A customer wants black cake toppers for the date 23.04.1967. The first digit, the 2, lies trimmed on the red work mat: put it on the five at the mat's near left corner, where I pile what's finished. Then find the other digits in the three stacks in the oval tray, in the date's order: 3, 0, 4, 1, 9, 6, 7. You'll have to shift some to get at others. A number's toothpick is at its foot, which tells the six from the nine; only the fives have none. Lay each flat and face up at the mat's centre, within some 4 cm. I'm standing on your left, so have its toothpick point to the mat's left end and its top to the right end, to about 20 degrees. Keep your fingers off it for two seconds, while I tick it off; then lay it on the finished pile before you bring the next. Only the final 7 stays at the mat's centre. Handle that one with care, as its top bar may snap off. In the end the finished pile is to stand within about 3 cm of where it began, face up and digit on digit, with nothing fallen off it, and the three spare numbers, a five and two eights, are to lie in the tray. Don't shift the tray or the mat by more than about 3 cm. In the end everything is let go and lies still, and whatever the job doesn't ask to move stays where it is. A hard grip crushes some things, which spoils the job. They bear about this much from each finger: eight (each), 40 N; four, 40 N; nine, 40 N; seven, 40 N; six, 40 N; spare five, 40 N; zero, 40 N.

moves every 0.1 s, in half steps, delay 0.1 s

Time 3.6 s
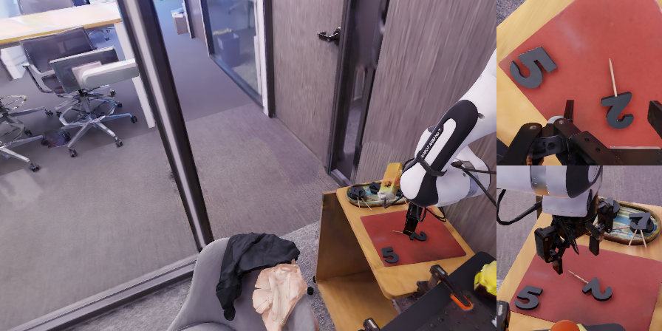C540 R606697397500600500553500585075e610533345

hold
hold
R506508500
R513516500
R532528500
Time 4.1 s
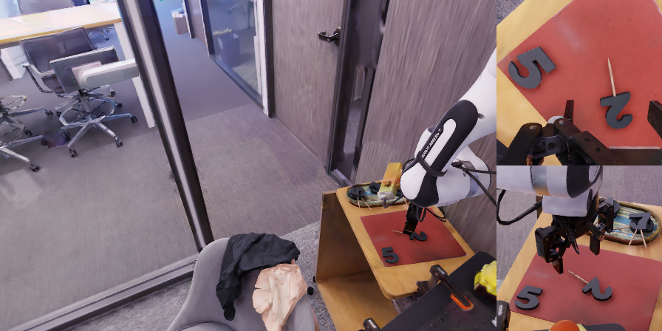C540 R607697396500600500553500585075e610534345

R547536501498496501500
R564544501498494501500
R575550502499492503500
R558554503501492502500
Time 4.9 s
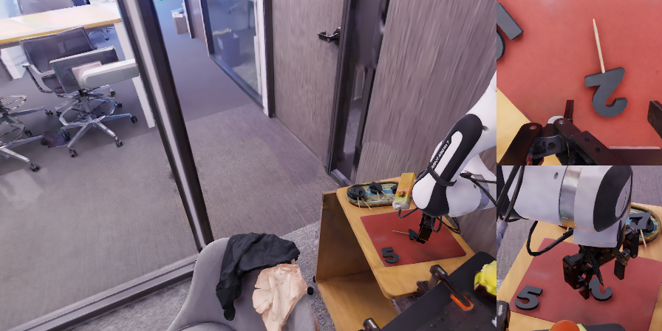C540 R618709396501600500553500585075e615542352

R501516504501494502500
R501506504501494502500
R503502503501494502500
R503500501501494502500
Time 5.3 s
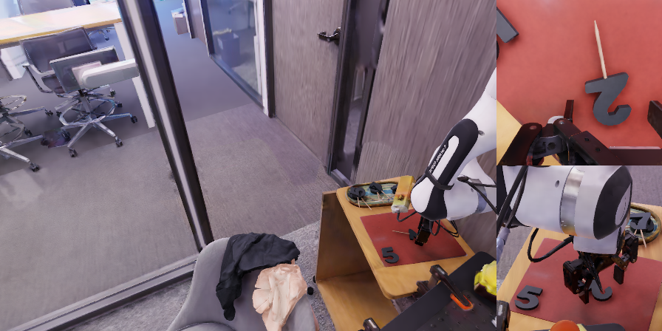C540 R618711396501600500553500585075e616545354

R503500501499494503500
hold
hold
hold
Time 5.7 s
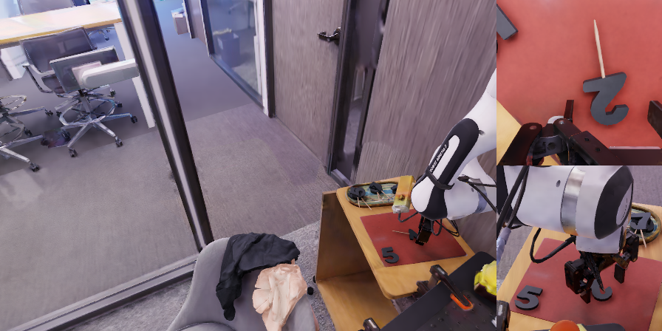C540 R619711397500600500550499587075e616545354

hold
R497500497
R497500497
hold
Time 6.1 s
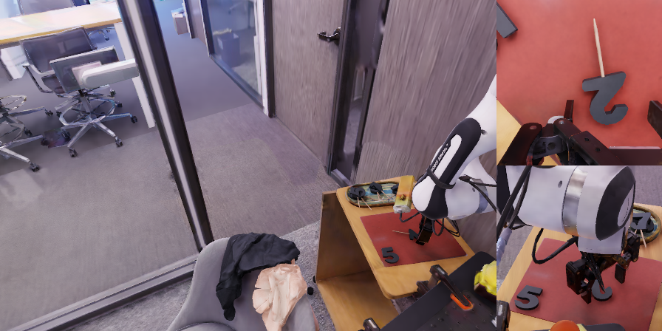C540 R619711397500600500550500587075e617545354

hold
hold
R501500497499500498460
R500500500499500498460
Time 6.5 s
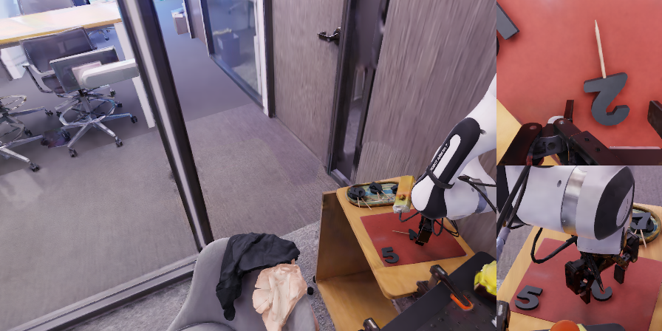C540 R618711396499600500550500586073e617545354

R500500500499500498460
R500498500499500498460
R500498500499500498460
R500500500499500498460
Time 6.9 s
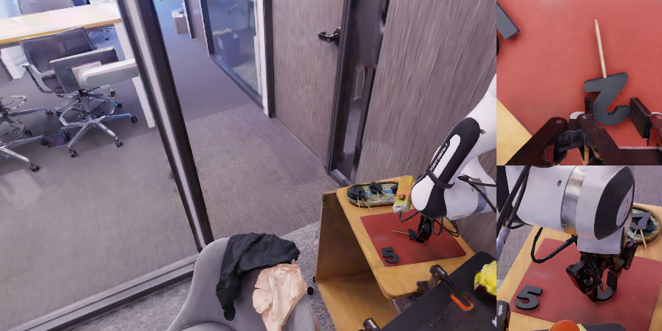C540 R618711396499600500550501586037e617545354

R502498499500500500463
R502498499500500500463
R502486499500500500463
R502472499
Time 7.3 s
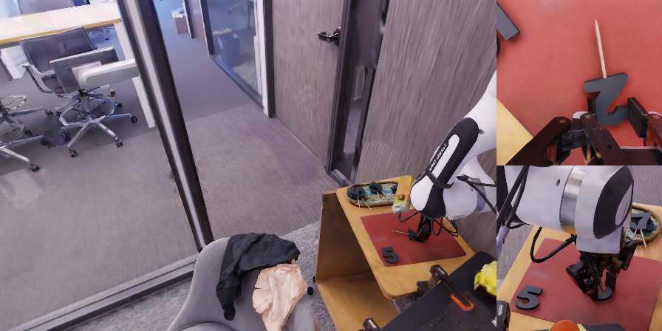C540 R618711396500600499550501586037e616544353

R483452489
R464434476
R424430450
R392432425500504500490
R371456409
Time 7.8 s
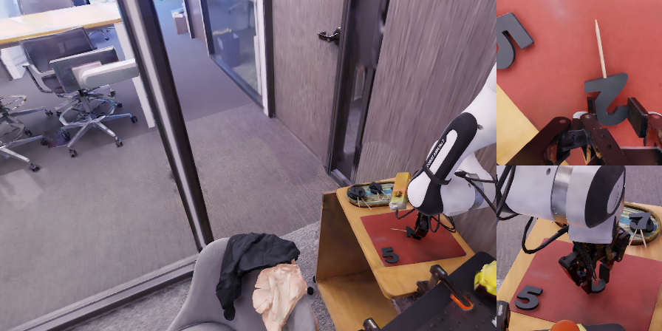C540 R608705392500600498549501587037e609539350

R365476405502506499490
R397500423504506501490
R432518443506506500490
R472526469506508500490
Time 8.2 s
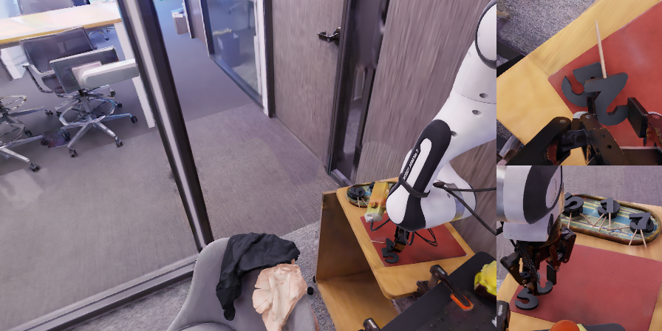C540 R591705381501600497549502587037e598537349

R496532489506508500490
R506524498507508502490
R505516502507506502490
R500508506507506502490
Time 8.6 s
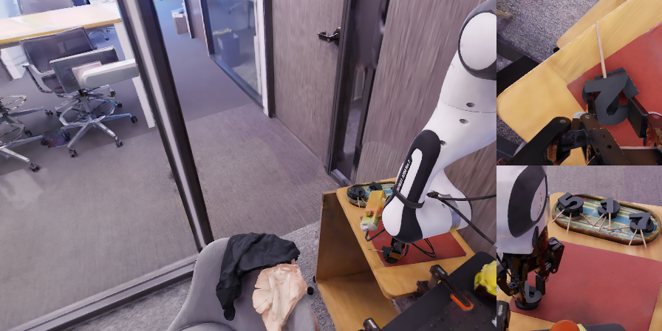C540 R591708379501600497550502587037e596539350

R497504510505504502490
R497502510505504502490
R497502510505504502490
R496502506505504502490
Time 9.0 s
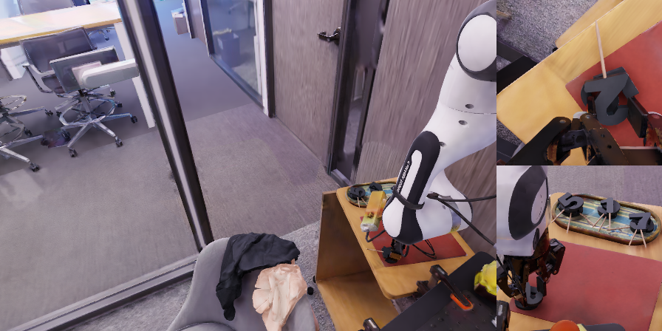C540 R591708380501600498551501586037e596540350

R497502503
hold
hold
hold
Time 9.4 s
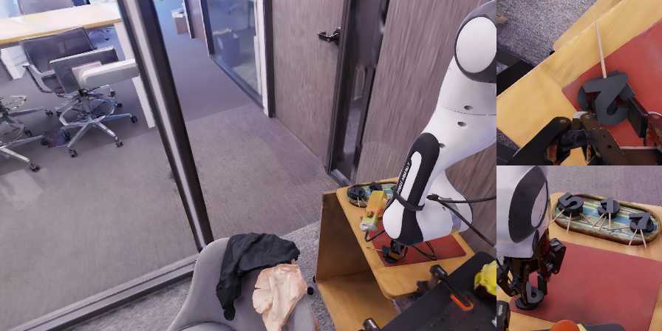C540 R591709381500600500552500585037e596540351

hold
hold
hold
hold
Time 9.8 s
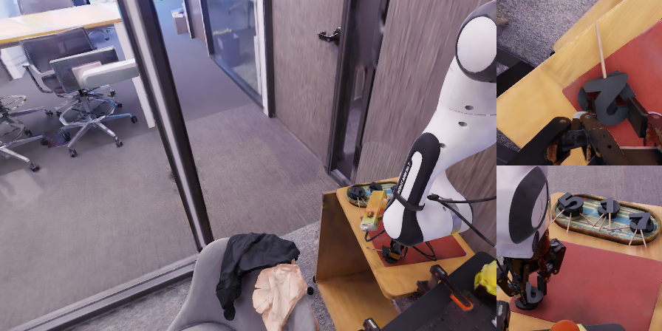C540 R591709381500600500552500586037e596540351

hold
hold
R501498497500500500534
R501498497500500500534
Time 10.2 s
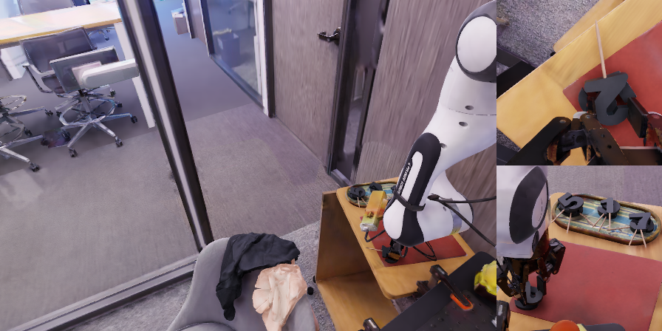C540 R591709381500600500552500586037e596540351

R502486499500500500534
R503472503500500500526
R515458525500486500517
R525446547500472500507
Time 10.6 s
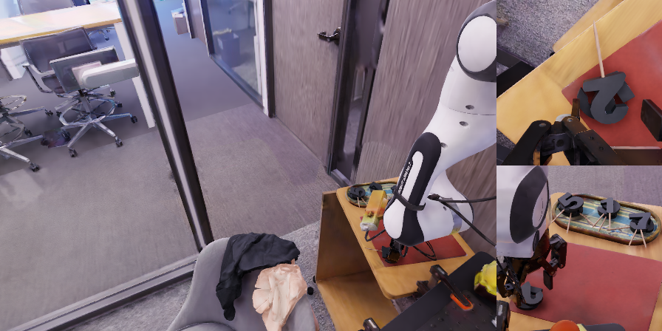C540 R591708382500600501551499586071e598539350

R541446568497438499500
R553450587495410498500
R559460596495390498500
R561472597497382497500
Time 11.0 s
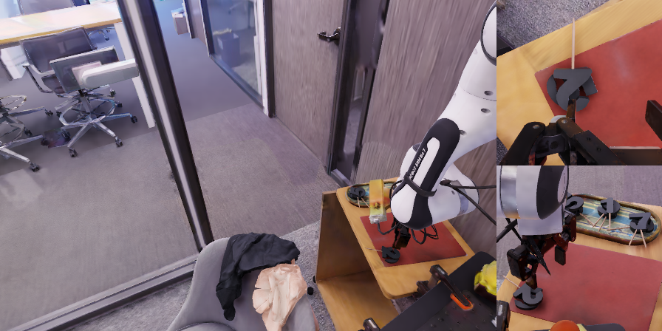C540 R597701395499600502510498600071e606536348

R556482595497378497500
R550490591494376496500
R547498592494376496500
R543508593494376496500
